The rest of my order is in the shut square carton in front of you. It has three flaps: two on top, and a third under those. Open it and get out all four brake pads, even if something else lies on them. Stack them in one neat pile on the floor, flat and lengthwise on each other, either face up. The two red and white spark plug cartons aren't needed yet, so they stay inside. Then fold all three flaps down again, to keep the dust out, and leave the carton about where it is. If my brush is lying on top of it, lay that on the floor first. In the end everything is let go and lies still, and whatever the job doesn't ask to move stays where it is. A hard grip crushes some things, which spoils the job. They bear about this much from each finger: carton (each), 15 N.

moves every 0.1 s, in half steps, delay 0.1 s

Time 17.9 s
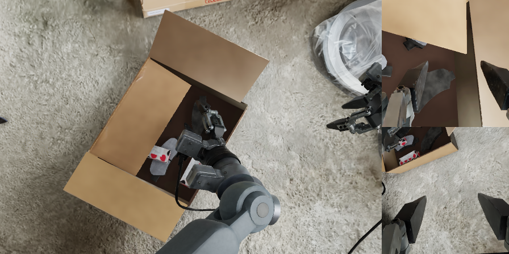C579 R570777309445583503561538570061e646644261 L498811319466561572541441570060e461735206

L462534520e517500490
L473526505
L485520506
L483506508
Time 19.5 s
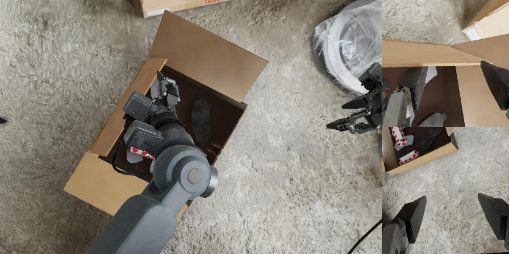C579 R570777309445583503561538570061e645644261 L476794332478568570553448567060e441732205

R472508503497508494500 L437480543494520503500
R443516508495516487500 L439496539494520501500
R419514501493514487500 L431502541494518501500
R420514497493516487500 L433518537492518503500
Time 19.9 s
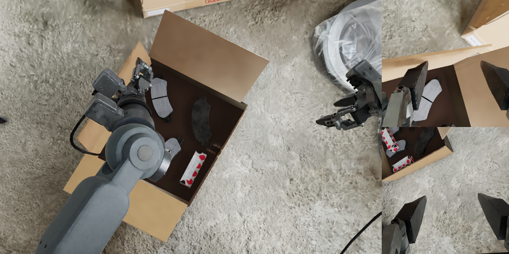C579 R564779311451587506569535563061e643644267 L465793339490572569563451560060e426727210

R422516497493516487500 L440530535492518503500
R422516495493514487500 L440536531492518503500
R424516499494514485500 L457506493493518505500
R423516501493516487500e447534562 L470472458493516507500
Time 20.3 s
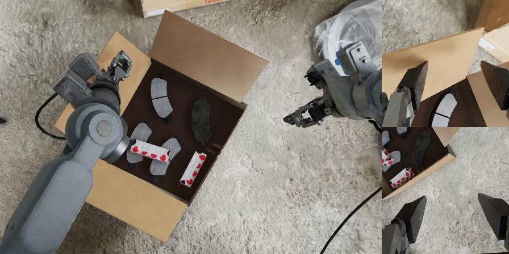C579 R550783312462592508581529551061e634647280 L455798344499576565572456553060e417723214

R423516503493516487500e445538556 L490456445495518508500e460474459
R425520502493516487500 L481454456495520508500e456468465
R425520506495516487500 L462458460493522507500
R431526506494518485500 L438464479495520508500
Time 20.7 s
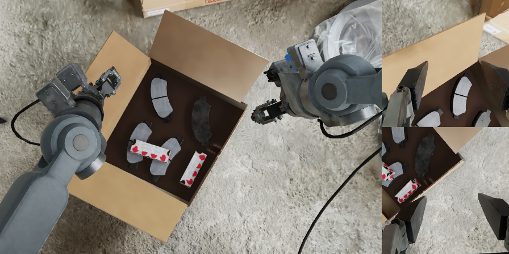C579 R535787313473596507590523538061e621654293 L451791333504580560581463545060e408716208

R433528509494518485500 L432472492495520508500
R434532511496518485500e421552539 L428478500495520509500
R437534509496520485500e422558529 L423478505497518510500
R435536507493520487500 L421482503495516508500
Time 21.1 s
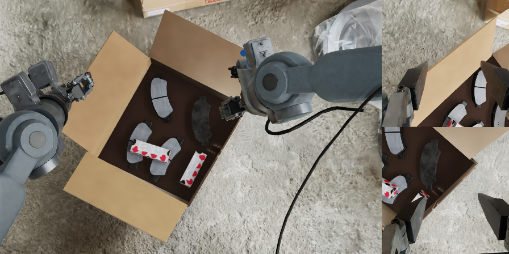C579 R522793314485599506596513524061e604662303 L439786330509583556589469532060e396705207

R439536509493518487500 L421484501493518507500
R442536512496518485500 L417482505495518509500e452432517
R449534510496518485500e434568499 L423482505495516509500e456432519
R465522506497512492500e467562486 L450492500495510506500
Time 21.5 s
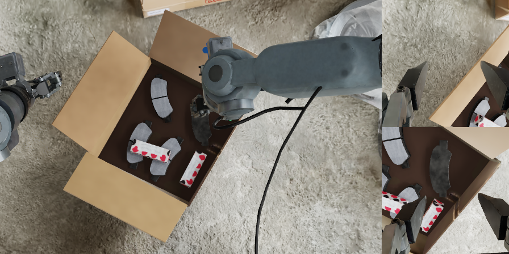C579 R510799315496600503599504511061e588672307 L424783330512585551594474521060e388695209

R482514500498508498500 L462494500498508504500
R492506501 L462496498498510504500
R490504499 L456492501497508506500e478456516
R492504497e504530486 L466494502498506504500e478454520
